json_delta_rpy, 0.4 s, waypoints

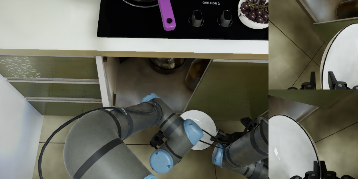R 325 -369 -387, 26 49 -83, -39 -74 -55, 6. L 298 -230 -383, 40 -38 -83, 61 -56 55, 24. Camera 61 -30 694, 41 1 -91, 3 -100 0

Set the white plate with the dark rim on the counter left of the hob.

{"right": {"position": {"x": 0.1, "y": 0.1, "z": 0.0}, "rotation": {"roll": 0.0, "pitch": 0.0, "yaw": -0.1}, "grip": 0.00}, "left": {"position": {"x": 1.8, "y": -1.2, "z": -3.8}, "rotation": {"roll": 0.1, "pitch": 0.0, "yaw": 0.0}}}
